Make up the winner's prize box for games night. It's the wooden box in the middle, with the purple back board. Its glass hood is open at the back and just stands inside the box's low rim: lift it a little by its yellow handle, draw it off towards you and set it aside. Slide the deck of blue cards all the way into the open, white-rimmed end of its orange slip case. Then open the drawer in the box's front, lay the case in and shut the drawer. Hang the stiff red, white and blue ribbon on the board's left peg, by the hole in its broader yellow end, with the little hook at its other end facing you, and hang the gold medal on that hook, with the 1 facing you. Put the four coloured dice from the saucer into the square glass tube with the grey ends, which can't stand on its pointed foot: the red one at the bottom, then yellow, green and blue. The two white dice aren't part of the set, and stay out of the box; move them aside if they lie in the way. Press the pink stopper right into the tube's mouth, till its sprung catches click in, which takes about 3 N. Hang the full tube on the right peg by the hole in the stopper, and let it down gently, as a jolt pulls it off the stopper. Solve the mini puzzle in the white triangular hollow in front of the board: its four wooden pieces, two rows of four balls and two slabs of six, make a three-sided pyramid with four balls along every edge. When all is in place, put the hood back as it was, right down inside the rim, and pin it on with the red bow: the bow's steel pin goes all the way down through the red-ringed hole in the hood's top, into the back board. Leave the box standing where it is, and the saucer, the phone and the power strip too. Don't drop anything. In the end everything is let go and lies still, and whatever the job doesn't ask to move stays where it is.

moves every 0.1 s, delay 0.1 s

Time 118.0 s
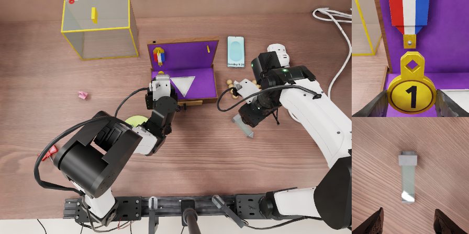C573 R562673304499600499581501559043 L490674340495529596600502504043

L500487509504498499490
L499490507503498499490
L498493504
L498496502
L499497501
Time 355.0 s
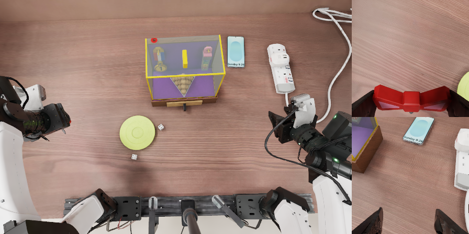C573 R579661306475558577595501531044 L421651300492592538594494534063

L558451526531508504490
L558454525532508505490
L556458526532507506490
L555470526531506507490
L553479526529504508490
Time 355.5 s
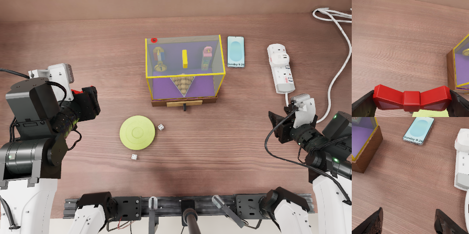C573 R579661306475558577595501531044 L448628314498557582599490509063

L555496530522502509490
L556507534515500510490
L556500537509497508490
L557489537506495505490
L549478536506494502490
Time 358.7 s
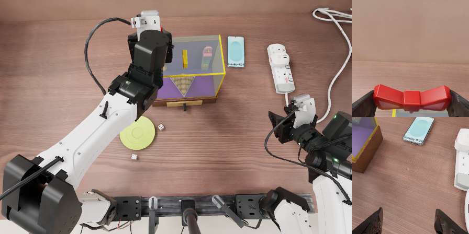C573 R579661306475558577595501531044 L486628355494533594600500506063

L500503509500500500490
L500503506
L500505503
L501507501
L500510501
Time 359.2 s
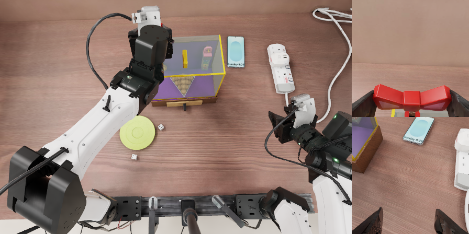C573 R579661306475558577595501531044 L486628359494532594600500507063

L500512500
L499513498497500501490
L499512497497500501490
L499512497497500501490
L499512497497500501490
L499512497497500501490
L499511497497500501490
L499511497497500501490
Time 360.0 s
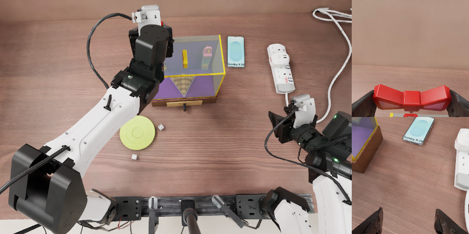C573 R579661306475558577595501531044 L486629359494532595600499507063

L499509498
L500506499
L500503499
hold
hold
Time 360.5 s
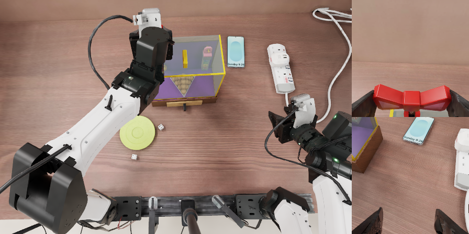C573 R579661306475558577595501531044 L486631359493534594600501507063

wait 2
L502502499
L503504499
L505505499
L504505499
L503506499
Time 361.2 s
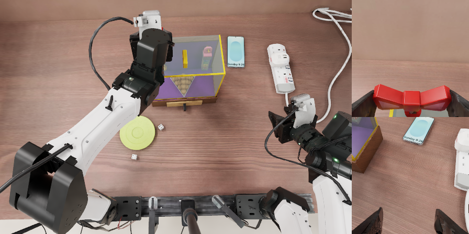C573 R579661306475558577595501531044 L486633358493535594600501507063

L502505499
L501504499
L501504499
L502504499
L502504499
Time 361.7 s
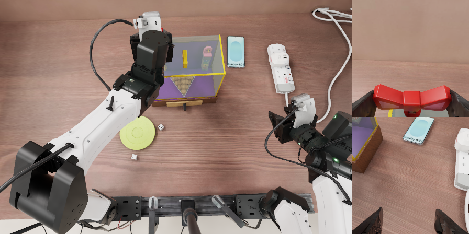C573 R579661306475558577595501531044 L486633358494534594600500507063

L501504499
L501503499
L501503499
L501503499
L501503499
L501502499
L501502499
L501501499
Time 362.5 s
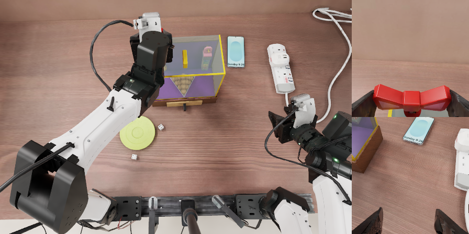C573 R579661306475558577595501531044 L486634358493534594600500507063

L501501499
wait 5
L502503499
L502506499
L501506500
L501504500
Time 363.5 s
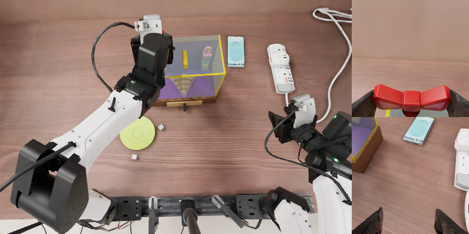C573 R579661306475558577595501531044 L486635358493534594600501507063

L501506500
L501509500500501501490
L500510500
L500507500
L500503500
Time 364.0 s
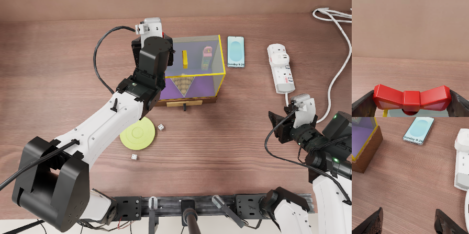C573 R579661306475558577595501531044 L486638358493533594600500507063

L500502500
L500502500
L500502500
L500502500
L500502500
L500502500
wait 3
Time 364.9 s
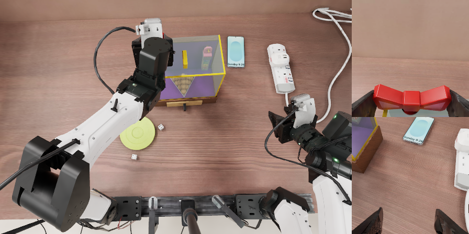C573 R579661306475558577595501531044 L486638358493533594600501507063

L499501500500500500525
L499502500499500500525
L500498501500500499515
L500492502
L501492502
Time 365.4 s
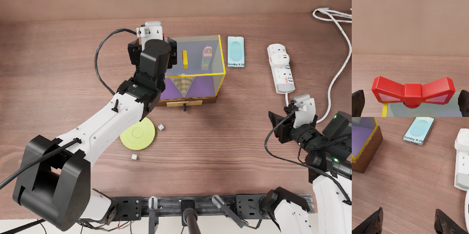C573 R579661306475558577595501531044 L486640357493535593600502507086

L501492502
L499482496503500498500
L498471490505500497500
L498469483505500497500
L499468479506499497500
L500474478505499497500
L498482483504498498500
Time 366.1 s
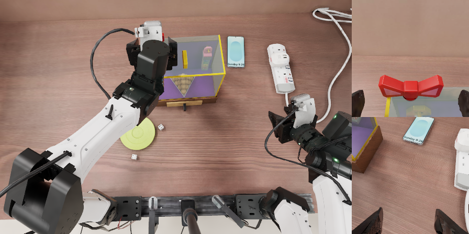C573 R579661306475558577595501531044 L487635352496534594600501504086

L496488486503497498500
L495491487502496499500
L495492487502496499500
L495491488503496498500
L495491488503496498500
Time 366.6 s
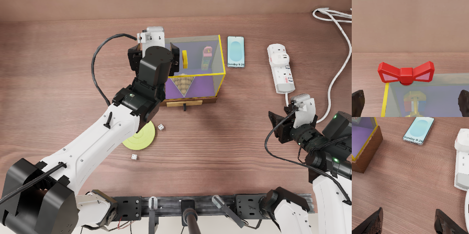C573 R579661306475558577595501531044 L488636348496536593600503503086

L495491488503496498500
L495490491503497498500
L494489493504497498500
L494488495504496498500
L494488496504496498500
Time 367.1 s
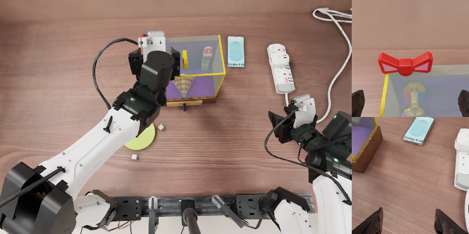C573 R579661306475558577595501531044 L488637346496537593600503503086

L495487496504497498500
L495487497504497498500
L495489497503497498500
L497493498502498498500
L498497499
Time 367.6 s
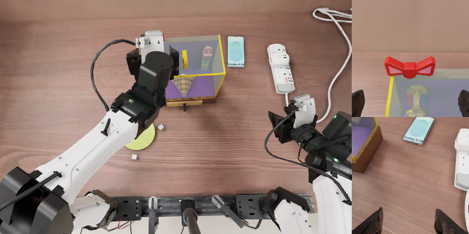C573 R579661306475558577595501531044 L487634345494534594600502506086

hold
hold
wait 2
L499499497
L498498494
L494498481
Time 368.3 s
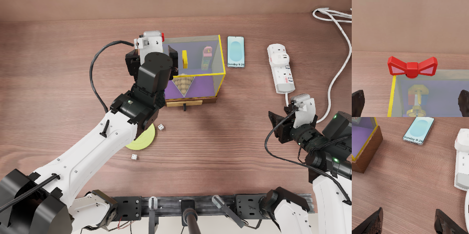C573 R579661306475558577595501531044 L486634344493534594600501507086

L490498469
L490498470
L489498469
L488500467
L489502471
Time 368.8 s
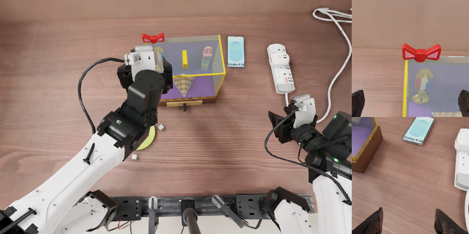C573 R579661306475558577595501531044 L482632331495534594600501505086

L488499470
L487501468
L488502471
L490500476
L491503479
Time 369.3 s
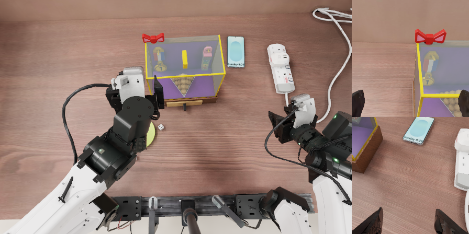C573 R579661306475558577595501531044 L477630318495533594600500505086

L492504481
L493503484
L494503487
L495504490
L496504492
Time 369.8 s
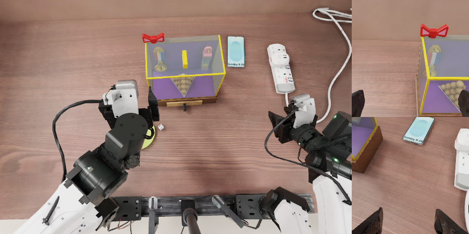C573 R579661306475558577595501531044 L474629311495533594600499505086

L497505493
L497505493
L497505492
L497505494
L498505497
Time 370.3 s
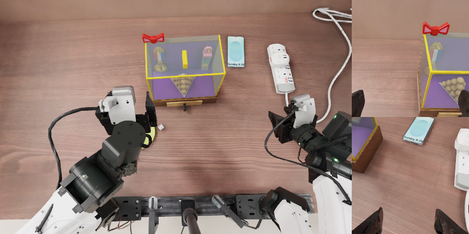C573 R579661306475558577595501531044 L473629307495532594600499506086

L499505499
L500506500498499503500
L500506500498499503500
L500505501
L500504501
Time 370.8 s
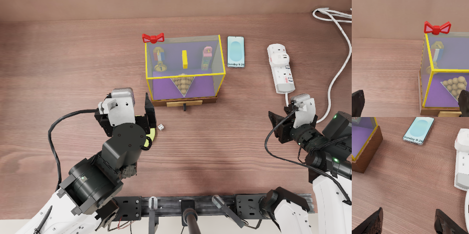C573 R579661306475558577595501531044 L473630307494533594600500507086

L500502501
hold
hold
hold
hold
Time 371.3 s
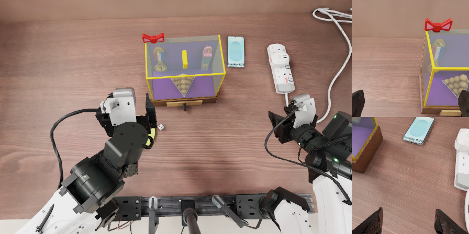C573 R579661306475558577595501531044 L473631307493534594600501507086

hold
hold
hold
hold
hold
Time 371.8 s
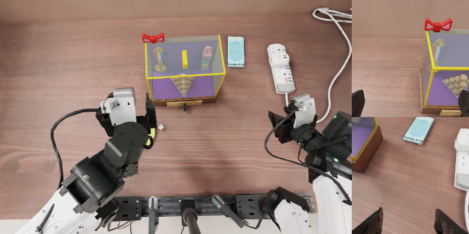C573 R579661306475558577595501531044 L473631307493534594600501507086

hold
hold
hold
hold
hold
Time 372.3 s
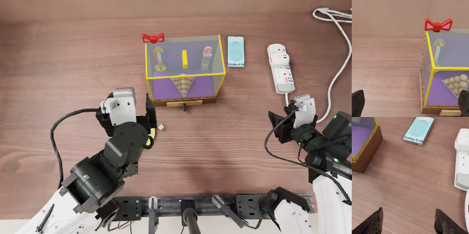C573 R579661306475558577595501531044 L473631307493534594600501507086

done
